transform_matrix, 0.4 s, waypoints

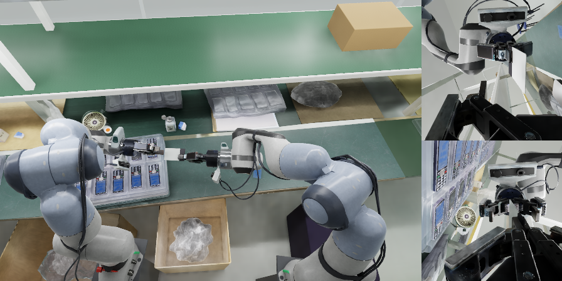R 389 177 254, -3 100 -8, -31 7 95, 4. L 404 265 261, 1 -100 0, 34 0 -94, 82. Camera -99 19 1221, 52 3 -85, 11 -99 3
right matrix: -0.949 -0.312 -0.030 0.389 -0.054 0.066 0.996 0.177 -0.309 0.948 -0.080 0.254; gripper: 0.004
left matrix: -0.942 0.337 0.009 0.404 -0.009 0.001 -1.000 0.265 -0.337 -0.942 0.002 0.261; gripper: 0.082

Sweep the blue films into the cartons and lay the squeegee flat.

right matrix: -0.943 -0.332 -0.004 0.402 -0.007 0.007 1.000 0.198 -0.332 0.943 -0.009 0.259; gripper: 0.000
left matrix: -0.942 0.336 0.009 0.404 -0.009 0.001 -1.000 0.265 -0.336 -0.942 0.002 0.261; gripper: 0.081
